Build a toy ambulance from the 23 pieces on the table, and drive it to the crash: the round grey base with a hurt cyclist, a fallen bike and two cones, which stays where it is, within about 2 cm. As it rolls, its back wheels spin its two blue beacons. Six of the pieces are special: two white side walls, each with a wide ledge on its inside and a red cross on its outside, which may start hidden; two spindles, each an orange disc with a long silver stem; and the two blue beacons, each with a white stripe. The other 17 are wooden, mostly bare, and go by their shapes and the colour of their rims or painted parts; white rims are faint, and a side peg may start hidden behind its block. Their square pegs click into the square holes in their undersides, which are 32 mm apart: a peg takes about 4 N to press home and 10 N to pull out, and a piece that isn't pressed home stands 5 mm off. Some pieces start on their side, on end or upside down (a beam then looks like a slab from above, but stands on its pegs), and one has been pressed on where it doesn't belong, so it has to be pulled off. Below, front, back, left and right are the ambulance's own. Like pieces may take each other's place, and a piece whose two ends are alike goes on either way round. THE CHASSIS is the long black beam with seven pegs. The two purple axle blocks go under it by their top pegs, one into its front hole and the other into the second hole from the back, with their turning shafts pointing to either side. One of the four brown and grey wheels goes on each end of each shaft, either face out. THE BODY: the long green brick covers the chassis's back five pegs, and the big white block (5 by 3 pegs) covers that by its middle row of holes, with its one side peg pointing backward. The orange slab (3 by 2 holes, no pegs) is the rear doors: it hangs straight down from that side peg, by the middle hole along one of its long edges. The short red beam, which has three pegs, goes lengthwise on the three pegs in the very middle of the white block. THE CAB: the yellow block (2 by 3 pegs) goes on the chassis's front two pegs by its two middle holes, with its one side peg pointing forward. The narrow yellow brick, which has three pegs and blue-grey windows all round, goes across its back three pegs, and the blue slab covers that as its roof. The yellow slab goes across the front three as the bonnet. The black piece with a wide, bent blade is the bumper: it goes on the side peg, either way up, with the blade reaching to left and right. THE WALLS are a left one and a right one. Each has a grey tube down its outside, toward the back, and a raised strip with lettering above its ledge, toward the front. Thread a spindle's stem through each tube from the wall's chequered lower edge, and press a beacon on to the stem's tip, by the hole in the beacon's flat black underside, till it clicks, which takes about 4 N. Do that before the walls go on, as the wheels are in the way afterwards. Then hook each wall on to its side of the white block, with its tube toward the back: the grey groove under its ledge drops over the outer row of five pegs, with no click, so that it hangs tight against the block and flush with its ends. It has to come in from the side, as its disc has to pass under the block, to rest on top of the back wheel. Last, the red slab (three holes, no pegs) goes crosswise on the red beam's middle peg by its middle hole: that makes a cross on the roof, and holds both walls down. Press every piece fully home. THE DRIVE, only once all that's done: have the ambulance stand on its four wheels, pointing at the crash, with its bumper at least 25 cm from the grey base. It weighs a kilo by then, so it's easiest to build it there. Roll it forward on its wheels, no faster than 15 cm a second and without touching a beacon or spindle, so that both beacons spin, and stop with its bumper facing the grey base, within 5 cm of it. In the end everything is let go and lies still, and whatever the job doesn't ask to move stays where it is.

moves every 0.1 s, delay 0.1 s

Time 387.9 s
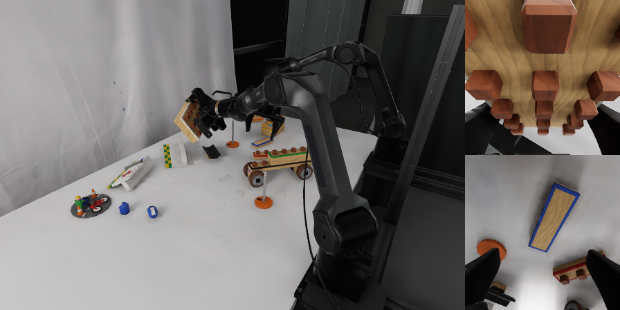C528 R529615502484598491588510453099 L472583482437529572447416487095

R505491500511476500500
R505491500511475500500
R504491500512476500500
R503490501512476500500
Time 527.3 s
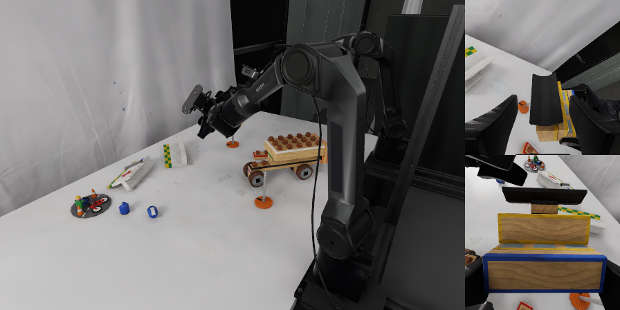C528 R506581475433565465452498588095 L490570454484521596562426526062

R518500525498513489490 L533492507500505515500
R520502526498515488490 L535492506500505516500
R515502521499512491490 L526494504500503513500
R517504524500513490490 L527495503500503514500
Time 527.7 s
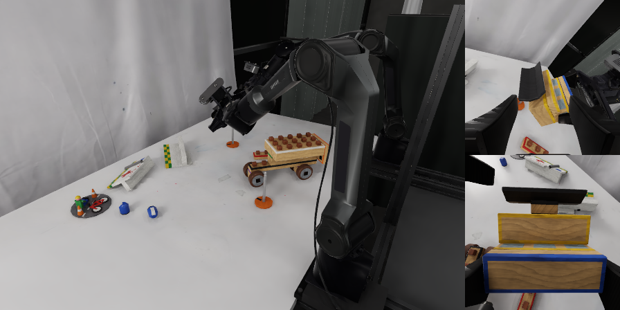C528 R511581481436572472465506594095 L502568456489518598576438520062

R520508526500515489490 L531496502499504516500
R525511530499519487490 L538496502499505520500
R527513533499520487490 L542495501499506521500
R528515533499521487490 L541496499499505521500
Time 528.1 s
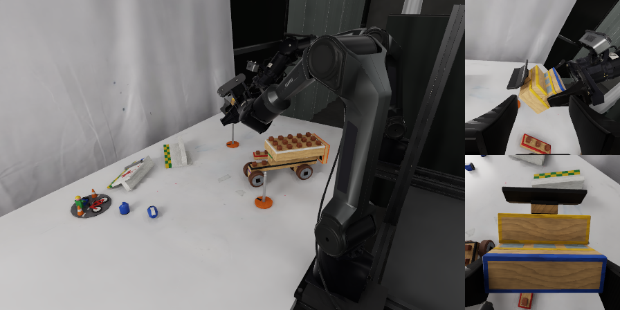C528 R517582488441579481482510598095 L514566457492517598588454515062

R528516533499521487490 L541497498499505521500
R528517533500522487490 L540498496498505522500
R528517533501522488490 L539499494498505522500
R529518533501522488490 L538501491498505521500
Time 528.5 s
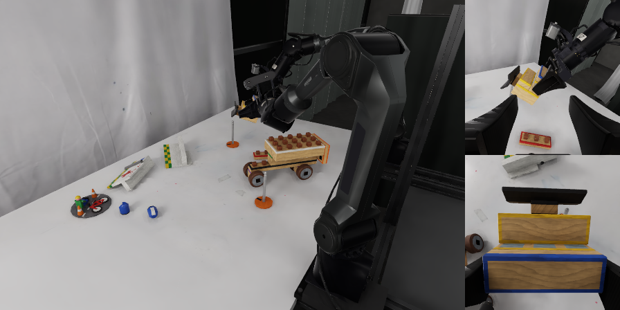C528 R523586496448585490503513599095 L527565456496516599596475508062

R530518533502522489490 L537503489498505521500
R530519534503523490490 L524503492498503514500
R531520534503523490490 L511502496499501507500
R531521535504523491490 L502501499
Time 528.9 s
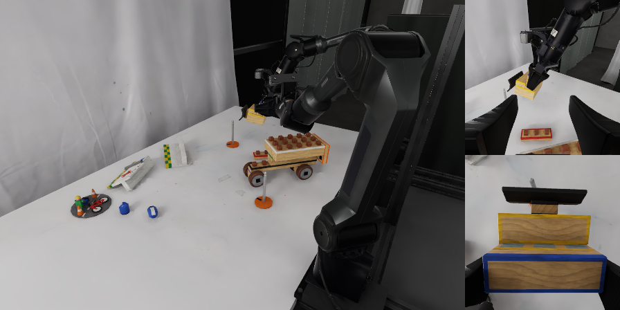C528 R532592504458591502528511595095 L538565453499517599600497502062

R530521536505523492490
R528523534506522493490
R525522530505519495490
R522521526505516496490
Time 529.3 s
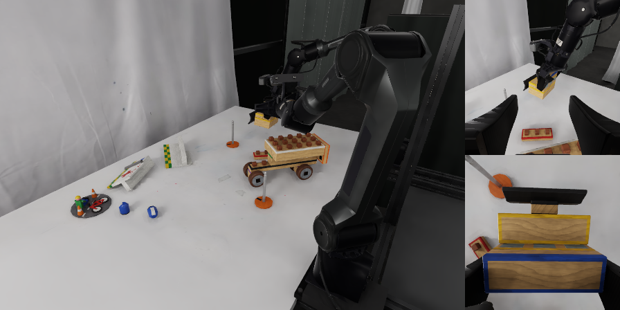C528 R541599512469594513551505586095 L538565453498517599600497502062

R514514519504509497490
R508515513504505498490
R505517510503502499490
R504521509503501499490
